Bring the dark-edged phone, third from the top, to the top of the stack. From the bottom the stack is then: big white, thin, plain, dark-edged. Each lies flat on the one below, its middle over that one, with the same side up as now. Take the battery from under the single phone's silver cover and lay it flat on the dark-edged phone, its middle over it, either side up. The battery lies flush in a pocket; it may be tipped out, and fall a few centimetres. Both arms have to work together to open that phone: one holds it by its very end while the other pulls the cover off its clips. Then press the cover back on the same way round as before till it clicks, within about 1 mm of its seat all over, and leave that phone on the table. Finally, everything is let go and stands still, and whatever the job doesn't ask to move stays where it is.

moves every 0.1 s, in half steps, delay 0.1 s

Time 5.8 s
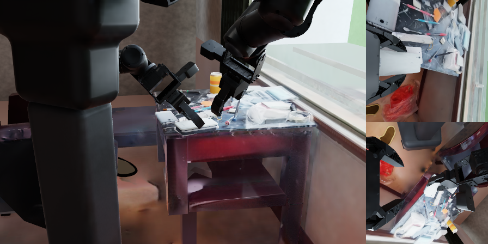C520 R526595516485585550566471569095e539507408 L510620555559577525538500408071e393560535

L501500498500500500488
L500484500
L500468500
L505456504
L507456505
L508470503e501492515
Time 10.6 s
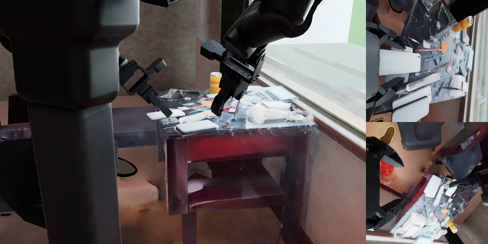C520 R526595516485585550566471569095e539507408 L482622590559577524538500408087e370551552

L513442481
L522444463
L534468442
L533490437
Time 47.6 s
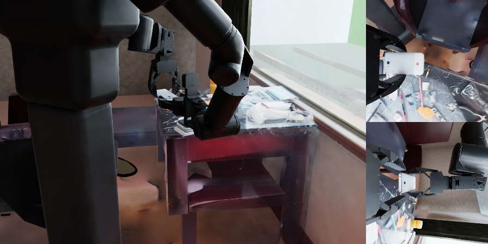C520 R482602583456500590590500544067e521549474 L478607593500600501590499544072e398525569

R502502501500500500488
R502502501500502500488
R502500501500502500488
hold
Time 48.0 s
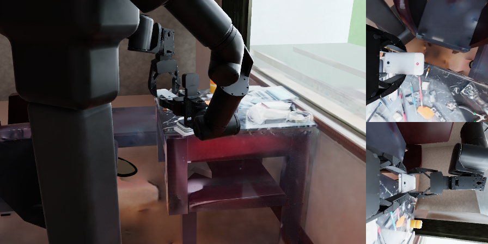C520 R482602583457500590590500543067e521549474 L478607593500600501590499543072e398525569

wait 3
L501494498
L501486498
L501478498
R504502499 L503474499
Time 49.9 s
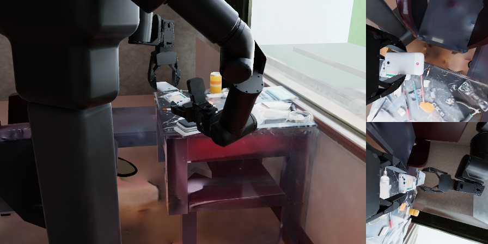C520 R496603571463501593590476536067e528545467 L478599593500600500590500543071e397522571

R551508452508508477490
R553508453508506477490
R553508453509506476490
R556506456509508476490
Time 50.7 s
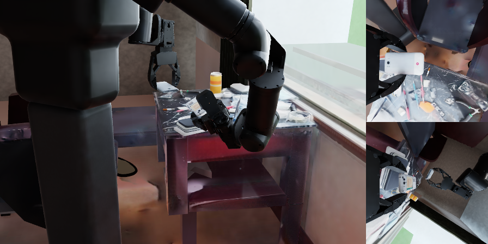C520 R513605555471500596582448525067e534541459 L478599593500600500590500543071e397522571

R523504483503504491490
R521502484503504492490 Le501490504
R514502490 Le501490504
R508502496513502452490
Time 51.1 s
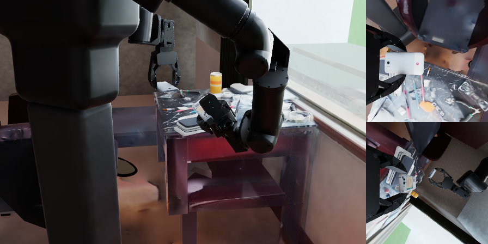C520 R517605552473501596579443522067e536539456 L478599593501600501590499544071e397521571

R500500500526500409490
R502484507531500403490 L497502497
R497484508520500445490
R495488502519500441490e514480497
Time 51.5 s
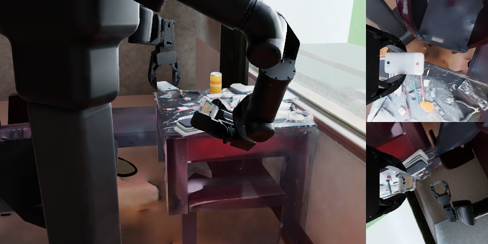C520 R517606552474500596534406509067e541533453 L478599593500600500590500543071e397521571

R500498500527500408490e513480494
R494494498531498394490
R492502497522498427490
R495512496512500462490
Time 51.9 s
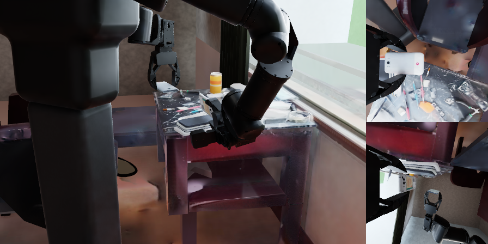C520 R518606552473500596472404492067e541532452 L478599593500600500590500543071e397521572

R496516499506500477490
R498512499503500486490
R501508498506500479490
R501508498508500465490
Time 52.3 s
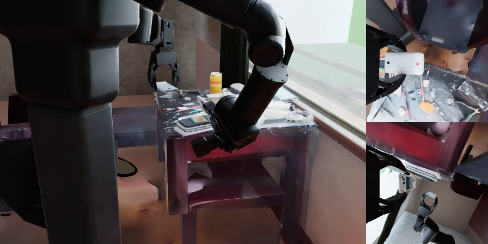C520 R518608553473500596457410488067e540534453 L478599593500600500590500543071e397521572

R499512497509500463490
R498510499511500464490
R500512500512500462490
R501512498510500461490
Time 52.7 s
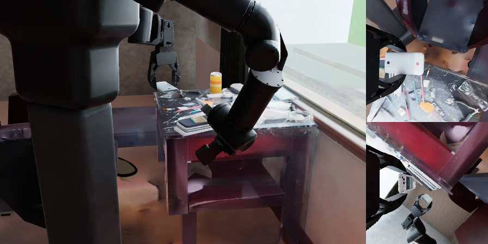C520 R518609553473499596434427481067e538537454 L478599593500600500590500543071e397521572

R499508496504500478490
R499504497
Re500500511
hold
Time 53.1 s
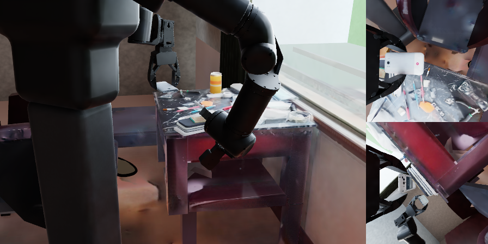C520 R518611552474501597428434481067e537539455 L478599593500600500590500543071e397521572

R496496501
R496498499
R502500501
R502488501496500516490
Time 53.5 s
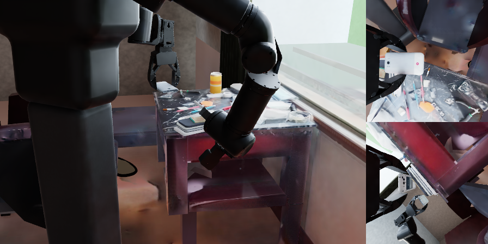C520 R518611552473501596427434480067e537537456 L478599593500600500590500543071e397521572

R498476499493500531490
R500466500491500537490
R497466501491500537490
R499476502485500567490
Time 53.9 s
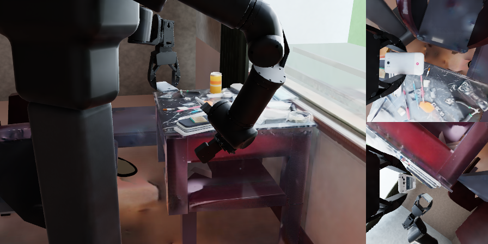C520 R517606552473501596446417486067e541533454 L478599593500600500590500543071e397521572

R499490502476500598490
R504490506474500603490
R509492505473500601490
R508496503474502597490
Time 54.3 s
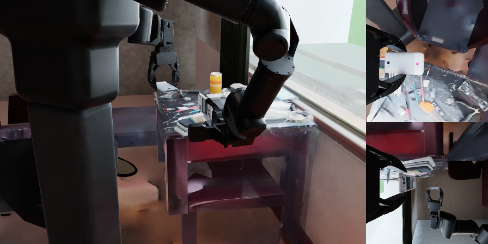C520 R517605552473500596519402506067e542531454 L478599593500600500590500543071e397521572

R505496504485502560490e492508529
R504502501482500562490e487516531
R500504500474498584490
R504502499484500558490
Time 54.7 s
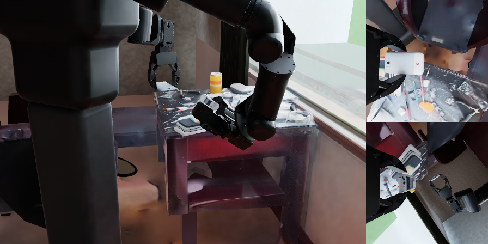C520 R517604553473500596569430519067e539534459 L478599593500600500590500543071e397521572

R506506494484500562490
R492504506482498549490
R481508510488494517490
R470502530485492507490
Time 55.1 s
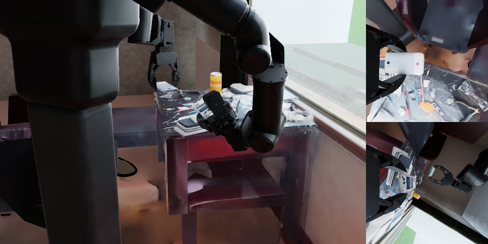C520 R515605554472503596585455527067e536538462 L478599593500600500590500543071e397521572

R464500542478490507490
R453496547476486508490
R451494548475486510490
R450496550477488511490
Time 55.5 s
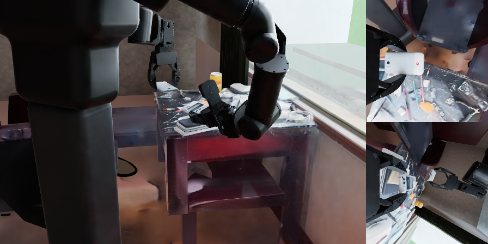C520 R507606563463518591585466541067e539532466 L478599593500600500590500543071e397521572

R450496550477488511490
R446498549475486510490
R448494551476484508490
R450494552476486508490
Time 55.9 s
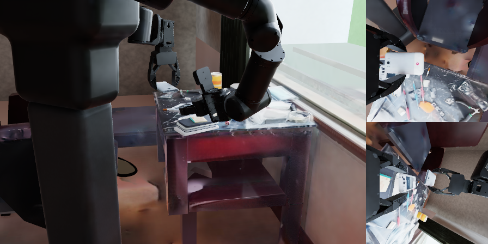C520 R497607573453532582582481554067e540527473 L478599593500600500590500543071e397521572

R450494552475488510490
R448496551477486511490
R451498553478486509490
R465512545486492503490
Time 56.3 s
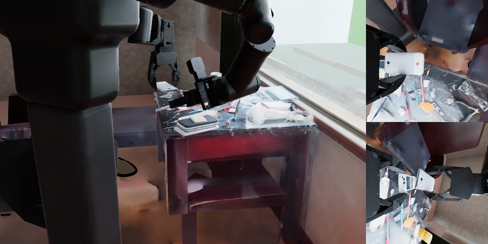C520 R486608583443543570577498564067e538524482 L478599593500600500590500543071e397521572

R476520536496496501490
R493540508486500491490
R507546492477502481490
R510538489476500479490
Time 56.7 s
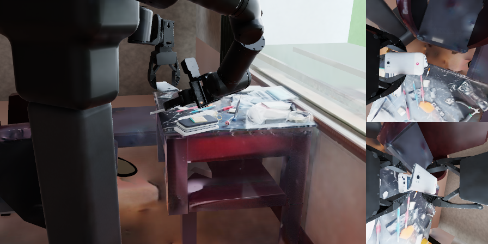C520 R484615586445553565576500565067e534524488 L478599593500600500590500543071e397521572

R508538490475498480490
R505534491485500488490
R503526492
R505526491
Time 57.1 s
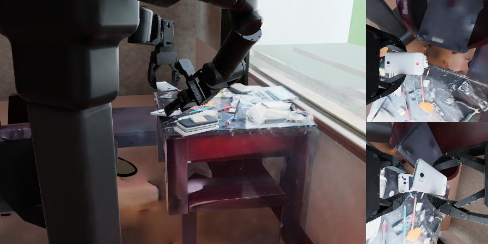C520 R485620586450564559576499565067e533521492 L478599593500600500590500543071e397521572

R505524491
R502518494
R500514494
R500510494
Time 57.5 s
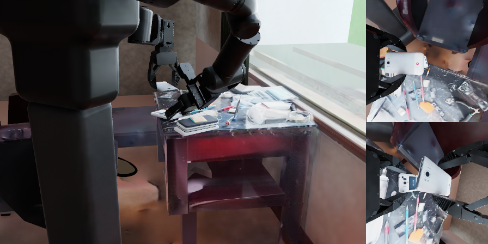C520 R486623585451564559576499565067e532522492 L478599593500600500590500543071e397521572

R500506494
R499506496498498499514 L499516504500496500490
R499506496498498499511 L495530507500490500490
R501504496500500500509 L491552507497482501490
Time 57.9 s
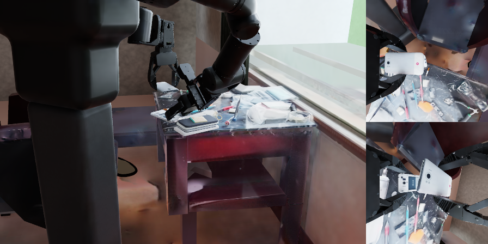C520 R486623585450564558576499565074e532523492 L477602594501600501588499547071e397522571

R501502496 L493560508497480501490
L495542502499488502490
R506490496 L496532501500490500490
R510482491 L496532505500488500490
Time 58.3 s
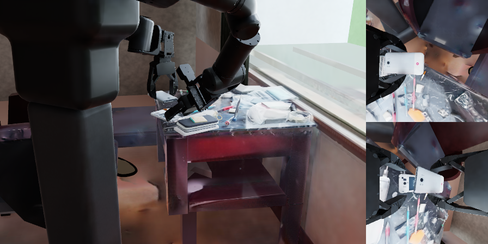C520 R486623584450564558576500565077e533522491 L476610596500600501583499556071e399526568

R512480491 L494534504497488501490e509528482
R506484494 L499526502498492499490e508526484
R503490497 L499520496
R506490496 L501514498500496500490
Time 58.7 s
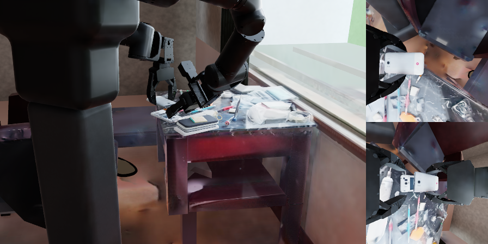C520 R487620583450564558576500565077e535520490 L475616597500600500579500561071e400530566

R506490494 L503512499
R508488494 L501512498500496500490
R506488496 L500512500500496500490
R508488496 L500512500500496500490
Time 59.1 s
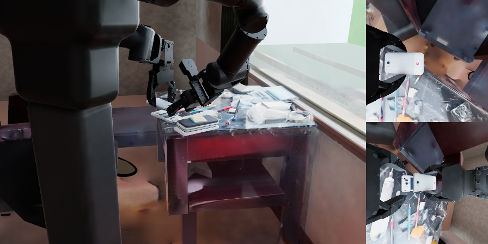C520 R488618581450564558576500565077e537518488 L475618597500600501578500563071e401531565

R506488496 L500512500498496499490
R505492498 L501508498
R503498499 L501504496
L503502497
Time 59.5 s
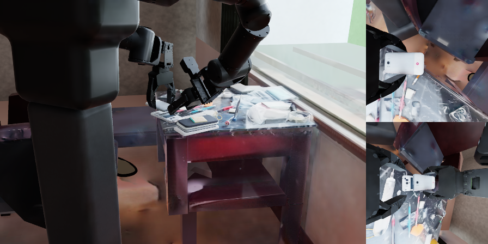C520 R489616581450564558576500565077e538517488 L474619598500600500576500565071e401531565

L503500497
L503500497
L501500496
hold
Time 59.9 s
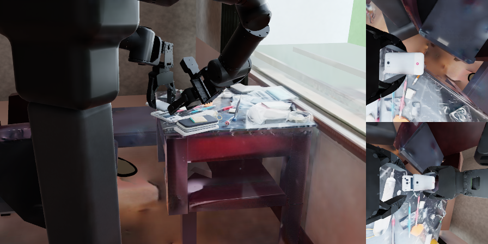C520 R489616581450564558576500565077e538517488 L474619598500600500576500565071e402531565

hold
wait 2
L509508493
L516514485
L520520480
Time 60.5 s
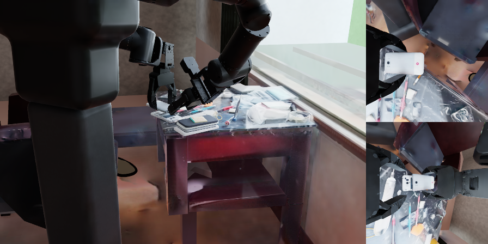C520 R489617581450564559576500565077e538517488 L477621596501600500576500564071e403532563

L517522483
L510524489
L504524495501498503490
L498518499
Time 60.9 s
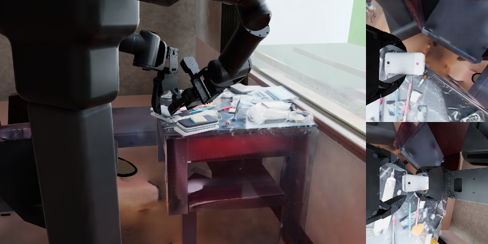C520 R489616581450564559576500565077e538517488 L479625593500600500576500565071e407533561

L500510500
L497508501
L494510498
L492510497
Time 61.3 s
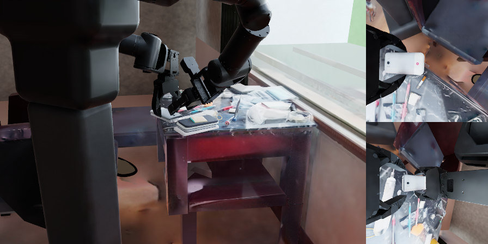C520 R489616581450564559576500565077e538517488 L479627593500600500576500565071e408534560

L492510499
L489510500
L487512502
L486514497e489514496
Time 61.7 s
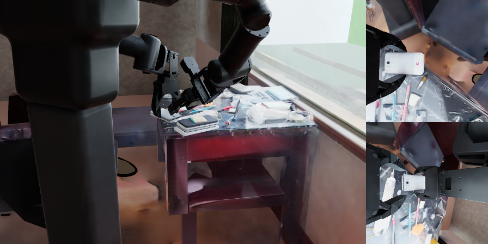C520 R489616581450564559576500565077e538517488 L479627593501600500576500565071e408535560

L487514493e489514494
L487514495
L487514500
L487514500
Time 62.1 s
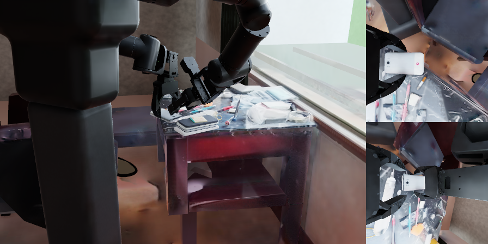C520 R489616581450564559576500565077e538517488 L479627593501600500576499565071e407536559

L490512499
L496506499
L496506499
L496506499
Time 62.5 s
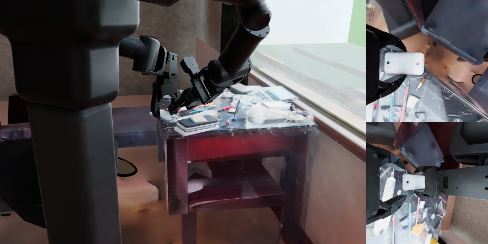C520 R489616581450564559576500565077e538517488 L478628593500600500576500565072e408536559

L494506498
L494506498
L496506499
L496506499
L494506498
L494506498
L496506499
L496506499
L494506498
L494506498
L502502501
L508498503
L505500504500500500514
L501500503500502500511
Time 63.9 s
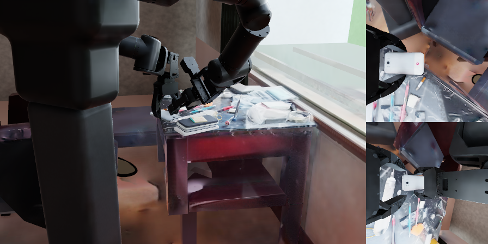C520 R489616581450564559576500565077e538517488 L479628593500600500576500565073e409535558

L499500502500502500509
hold
hold
hold
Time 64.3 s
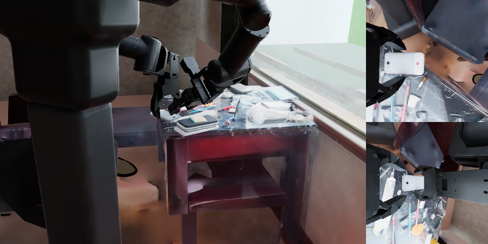C520 R489616581450564559576500565077e539515487 L479628593500600500576500565082e409535558

hold
R507482492
R514464484
R529446472 L500480500
R535438462 L500462500
R538450458 L493444495
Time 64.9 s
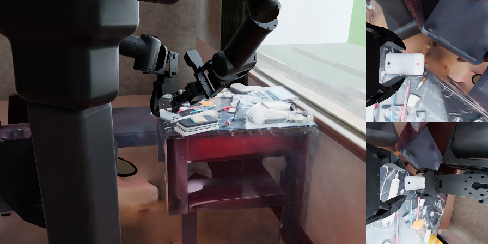C520 R494607575451564559576500565077e544510481 L478625593499600499576501565082e406534560

R534464459 L485434488
R526482469 L489448490
R527488473 L481454483
R527488467 L464452475
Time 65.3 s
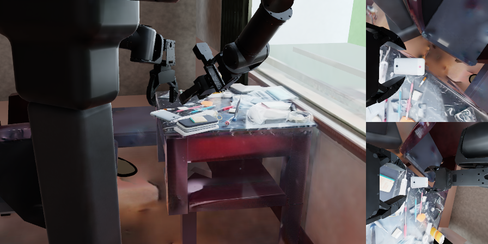C520 R500602568450564559576500565077e548504472 L474614590499600500576501565082e398532565

R527490471 L469460478
R529490468 L474464478e462476523
R535486462 L468462476e462470524
R543488456 L471464485
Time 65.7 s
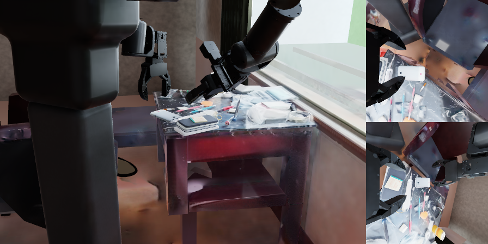C520 R507600560450564559576500565077e551502464 L467606586500600500576500565082e390530569

R537486462 L482476485
R524490475 L491488490
R519492481 L495494496
R517492481 Le502486507
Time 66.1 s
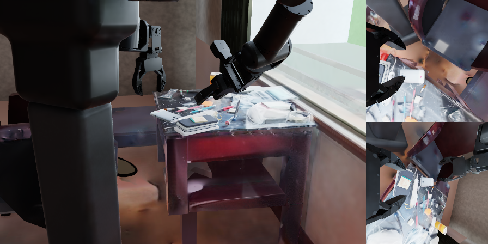C520 R513598554450564559576500565077e552500457 L464603584500600500576500565082e386527571

R519494481 Le504484508
R514494486 L501496503
R510494489
R508496490
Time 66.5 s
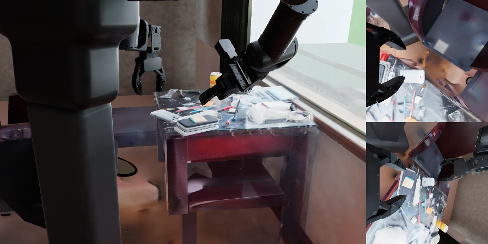C520 R516597551451564559576500565077e552500453 L464603584500600500576500565082e386525572

R508496490
R510496491
R509496493
R506496494
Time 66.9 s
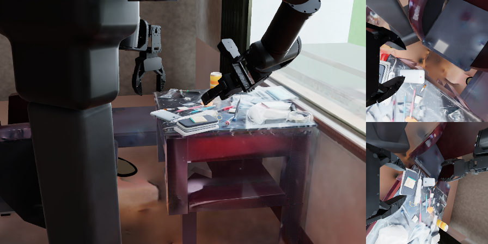C520 R518597549450564559576500565077e553499451 L464603584500600500576500565082e386526572

R503498497
hold
hold
hold
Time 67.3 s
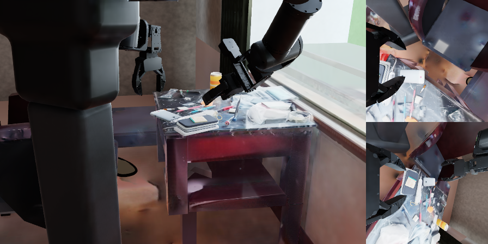C520 R519597548451564559576500565077e553499450 L464603584500600500576500565082e386525572

hold
hold
hold
hold
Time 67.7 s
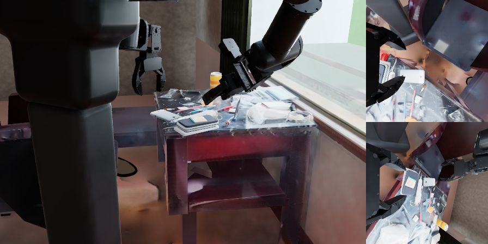C520 R518597548450564559576500565077e553499450 L464603584500600500576500565082e386525572

hold
hold
hold
hold
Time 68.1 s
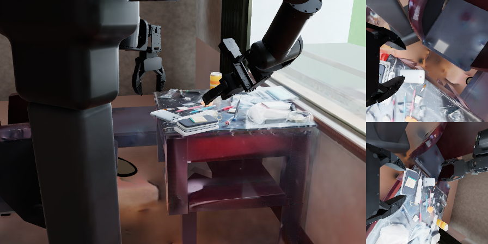C520 R518597548450564559576500565077e553499450 L464603584500600500576500565082e386525572

hold
hold
hold
hold
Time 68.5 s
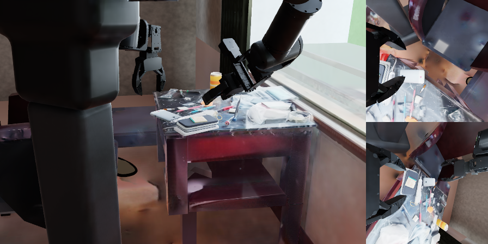C520 R518597548450564559576500565077e553499450 L464603584500600500576500565082e386525572

done
